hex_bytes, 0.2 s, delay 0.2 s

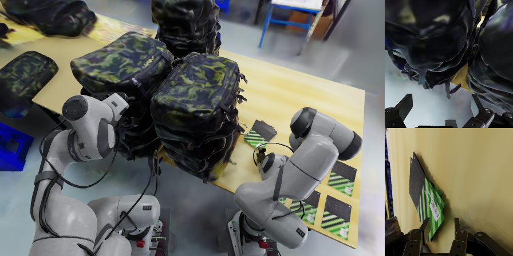R 419 1220 575, 10 59 80, -9 81 -59, 40. L -293 730 473, 3 90 44, 100 -3 -1, 88. Camera 1250, -1 85 53, 100 1 0

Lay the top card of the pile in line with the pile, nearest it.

8038008068008008008C0800800800800800800000
